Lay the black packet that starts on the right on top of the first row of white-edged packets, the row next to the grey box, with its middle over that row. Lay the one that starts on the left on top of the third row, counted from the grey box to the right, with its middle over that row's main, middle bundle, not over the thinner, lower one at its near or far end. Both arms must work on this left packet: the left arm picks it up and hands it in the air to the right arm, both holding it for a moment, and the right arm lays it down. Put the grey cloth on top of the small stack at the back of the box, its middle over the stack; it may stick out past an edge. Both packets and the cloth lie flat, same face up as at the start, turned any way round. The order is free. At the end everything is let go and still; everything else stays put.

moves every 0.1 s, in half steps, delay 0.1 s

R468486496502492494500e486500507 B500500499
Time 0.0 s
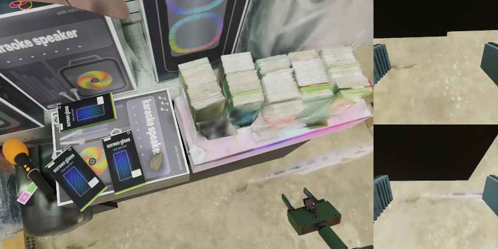C571 R606761272481567572597501525086e644728142 L416780208482569571597501523086e445730075 E500524

R397444484503476480500e457498524 L510502501
R331398467507462465500e421494542 L510502501
R317364458515458458500e405488550 L506502500
R348362455515464465500e413484544 L504502499
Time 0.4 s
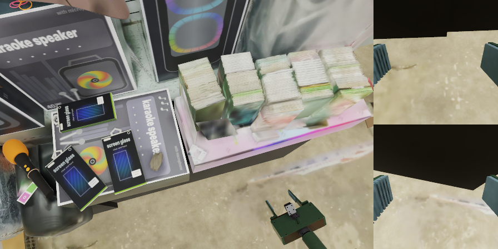C571 R577743264480568571586477546086e633727147 L416780209483569571597501523086e445730075 E500524

R409402467512478476500e441486530
R468458488506494491500e478494513
R497492497
hold
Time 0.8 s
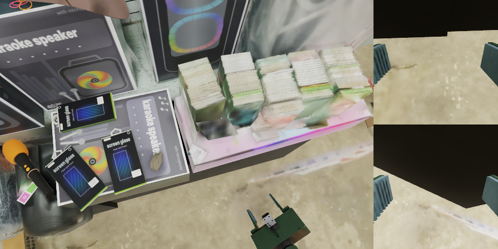C571 R563730260480566572578467552086e623725152 L416780209483569571597501523086e445730075 E500524

hold
R504498501
R504498501
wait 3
R487492503500496498500e494496509
R451468506501486490500e469484533
R409434510503472482500e439466561
R370400506506462475500e413444581
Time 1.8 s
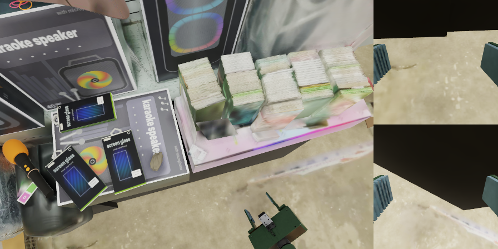C571 R555724262478567570569460560086e616719159 L417780209483569571597501523086e445730075 E500524

R351370495511454466500e396422591
R344346481515448458500e388400593
R352336464518448455500e388384583
R370336450521452452500e394378568
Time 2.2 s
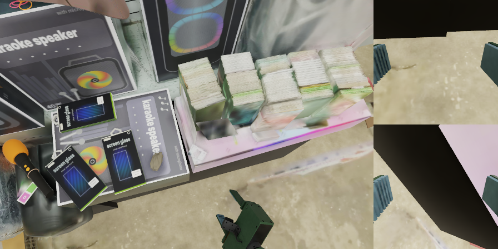C571 R526698258473569567532441574086e597704175 L417780209483569571597501523086e445730075 E500524

R394348444523456452500e407380551
R420370442522464456500e424394532
R446404451517476467500e444416517
R471442470511486480500e469450509
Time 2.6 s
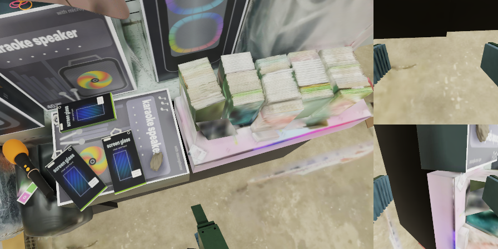C571 R506669247476568570487427567086e579682185 L417780209483569571597501523086e445730075 E500524

R488480489504494493500e489482503
R497496497
hold
hold
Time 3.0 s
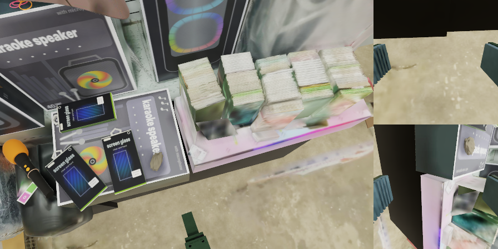C571 R503664244477567571480425563086e576676186 L416780209483569571597501523086e445730075 E500524

hold
L503496505e501500504
L509486515501496494500e505500514
L520474528503490488500e511502528
L528458542502486486500e516500543
L536442553503482482500e519500556
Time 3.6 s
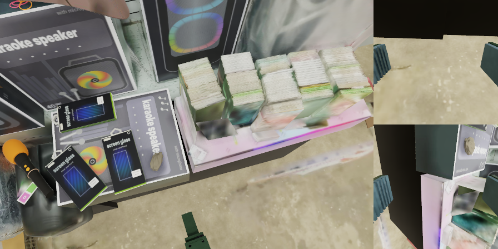C571 R503664244477567571480425563086e576676186 L420777213483569570596494528086e447730079 E500524

L542426560505480479500e522496566
L550414564506476475500e529492573
L553398567507472473500e531488582
L558384564507472471500e533482589
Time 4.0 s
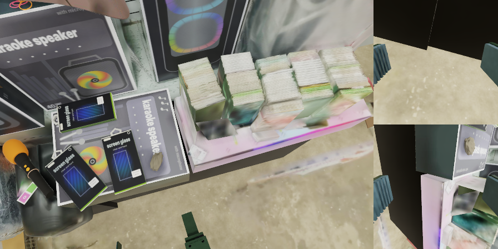C571 R503664244477567571480425563086e576676186 L429760225483570570586476545086e452728094 E500524

L559372560508470469500e536476592
L560364555510468468500e538468594
L560356546510468468500e538462594
L559352534510466468500e540456595
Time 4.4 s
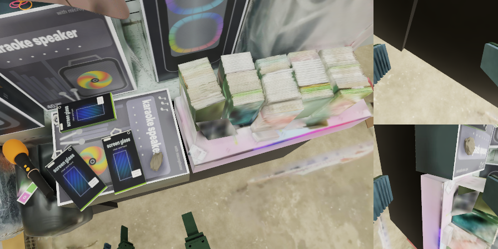C571 R503664244477567571480425563086e576676186 L442733237483570570564454561086e460723114 E500524

L558350523510466468500e541450591
L557354512510468468500e540444585
L555358502510468468500e538442578
L551366493510470469500e535442571
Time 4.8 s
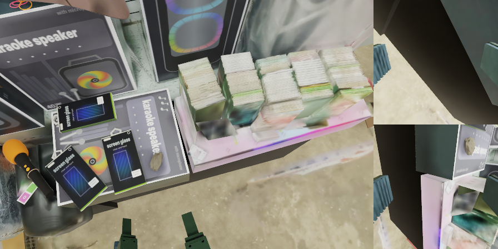C571 R503664244477567571479425563086e576676186 L454702241482569570531436570086e468712132 E500524

L547376485511472472500e536442561
L544390480509474473500e534446552
L539404477508478475500e530448545
L533418477507482479500e524456535
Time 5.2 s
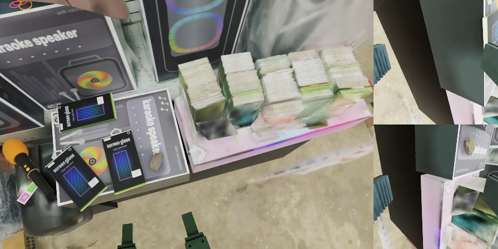C571 R503664244477567571479425563086e576676186 L465674236482568572498427568086e476699146 E500524

L526438480506486483500e520464528
L519456484505490489500e516474519
L509476490501494494500e510484511
L503490497e503494505
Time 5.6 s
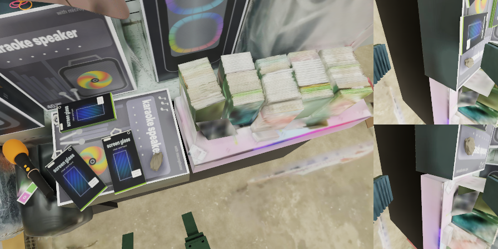C571 R503664244477567571479425563086e576676186 L469665233482567572486426566086e479693150 E500524

hold
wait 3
B504503500
B508506500
B512509500
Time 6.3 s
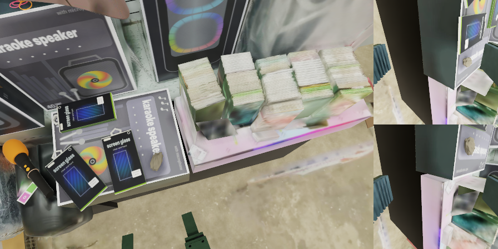C571 R502664244477567571479425563086e575676186 L469664233482567572485426565086e479693151 E500524

B514511499
B515512500
B515512500
B515512500
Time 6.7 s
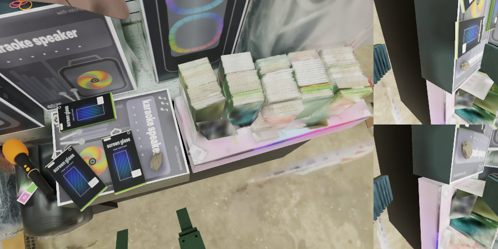C571 R499664247477567571479425563086e572676189 L465664236482567572485426565086e476693154 E500524

B515512500
B515512500
B515512500
B515512500
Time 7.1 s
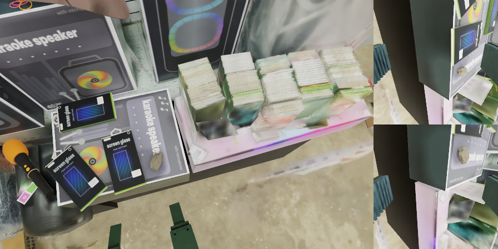C571 R495664250477567571479425563086e568676191 L462664239482567572485426565086e472693156 E500524

B515512500
B515512500
B515512500
B515512500
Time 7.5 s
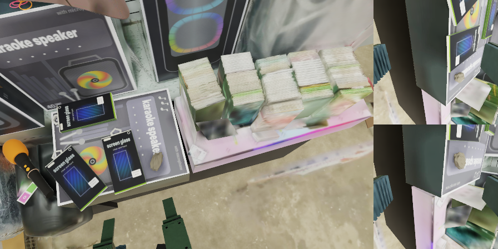C571 R491664253477567571479425563086e564676195 L457664242482567572485426565086e468693160 E500524

B515512500
B515512500
B515512500
B516512500
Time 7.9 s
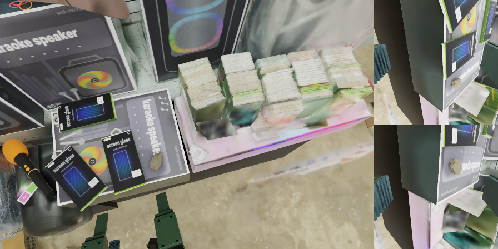C571 R487664255477567571479425563086e560676197 L454664244482567572485426565086e464693162 E500524

B516512500
B516512500
B515512500
B515512500
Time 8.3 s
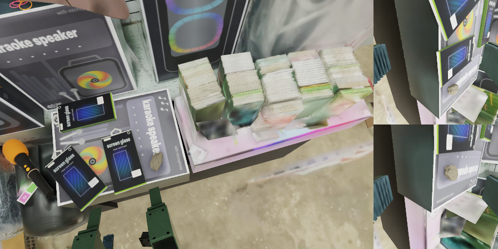C571 R483664258477567571479425563086e556676200 L450664247482567572485426565086e460693165 E500524

B515512500
B515512500
B515512500
B515512500
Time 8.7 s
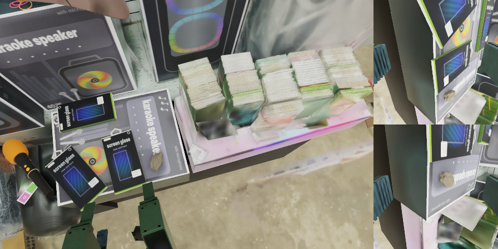C571 R479664261477567571479425563086e552676203 L446664250482567572485426565086e456693168 E500524

B515512500
B515512500
B515511500
B515511500
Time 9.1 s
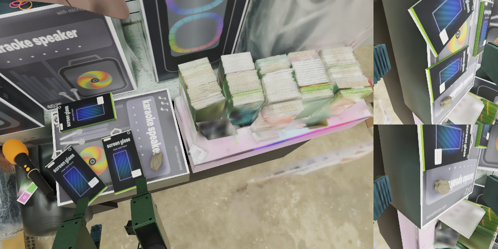C571 R475664264477567571479425563086e548676206 L442664253482567572485426565086e452693171 E500524

B515512500
B515512500
B515512500
B515512500
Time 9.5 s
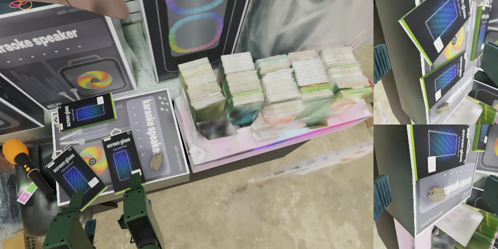C571 R471664268477567571479425563086e544676209 L438664256482567572485426565086e448693174 E500524

B515512500
B515512500
B515512500
B515512500
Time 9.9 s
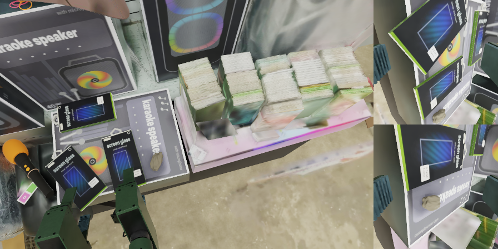C571 R468664270477567571479425563086e540676212 L434664259482567572485426565086e444693177 E500524

B515512500
B515512500
B515512500
B515512500
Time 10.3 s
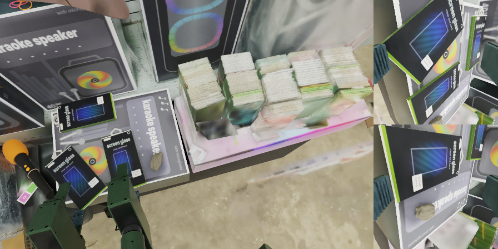C571 R464664273477567571479425563086e536676215 L430664262482567572485426565086e440693180 E500524

B515512500
B515512500
B515512500
B516512500
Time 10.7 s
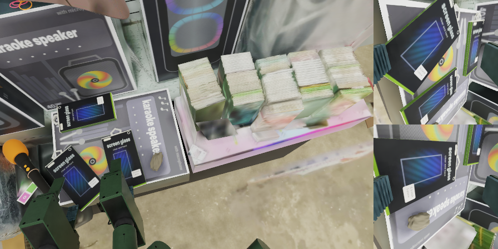C571 R460664276477567571479425563086e533676218 L426664265482567572485426565086e436693183 E500524

B516512500
B512509500
B507506500
hold
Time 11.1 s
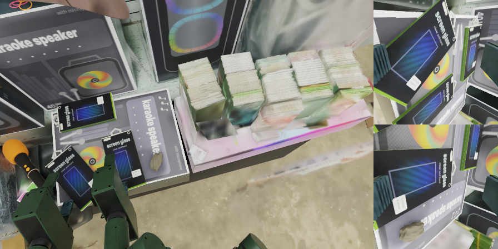C571 R456664279477567571479425563086e529676220 L423664268482567572485426565086e433693185 E500524

hold
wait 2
L501500496502498500500e497506497
L506496485507496504500e486518490
L512496468515496508500e474532481
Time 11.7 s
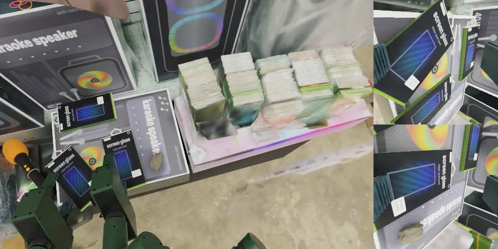C571 R456664279477567571479425563086e528676221 L423663267481565573485424564086e432694185 E500524

L520500455518496509500e464544472
L530506446519500507500e461546467
L538512440519502505500e462548463
L538518440516504502500e464542462
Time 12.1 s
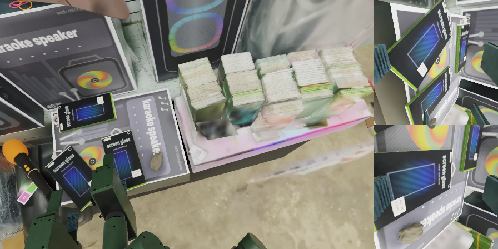C571 R456664279477567571480425563086e528676221 L430663255477551583488414550086e424702179 E500524

L531518450512506501500e471534470
L521514468506504501500e483520479
L507506487e494508492
hold
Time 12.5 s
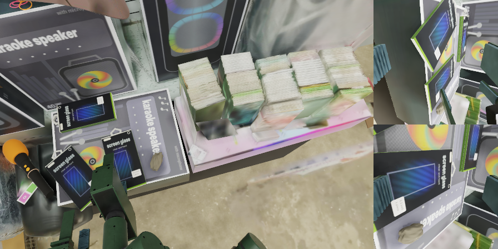C571 R456664279477567571480425563086e528676221 L435666248479547586490412546086e420708174 E500524

hold
hold
hold
R501502511 L500510502508500500492
R501504521 L499518504516500502492
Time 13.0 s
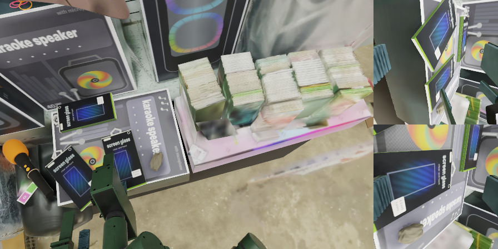C571 R456664280477567571479426564086e529676221 L434666248479544587490410543081e418710171 E500524

R502504523500502500495 L497524503517500506489
R500502523500500500495 L496522501517500506491e482546433
R500502523 L498522501517500504489e495548424
R500502523e497502495 L500524502518500503491
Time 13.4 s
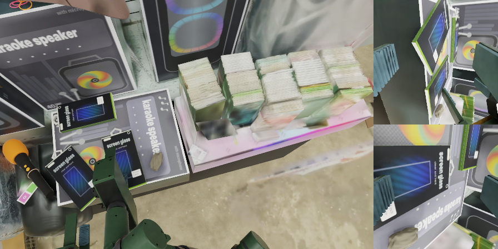C571 R456665284477567571479426564082e529676222 L434669249477533592493405532068e413717162 E500524

R500502523500500500494e495502495 L497524503517500504489
R501502521500502500494 L497524505517500506491e493536422
R501504521500500500495 L496522507519500507488e506536413
R500504523 L498522508520500503490
